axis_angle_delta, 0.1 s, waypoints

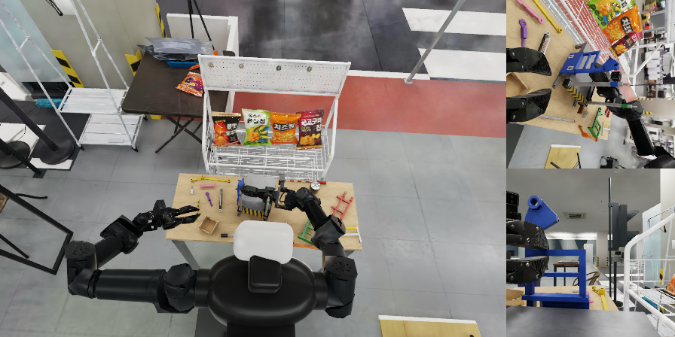R 515 81 149, 21 98 -1, 0 -1 -100, 10. L 369 273 190, 38 -82 -42, -91 -42 0, 24. Camera -125 42 1408, 52 -1 -85, 2 -100 3

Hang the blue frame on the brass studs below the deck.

right position: -0.2 -0.6 0.0; rotation: 0.94 0.31 -0.16 0.6; gripper: 0.0
left position: -0.1 0.1 0.1; rotation: 0.58 -0.07 -0.81 0.3
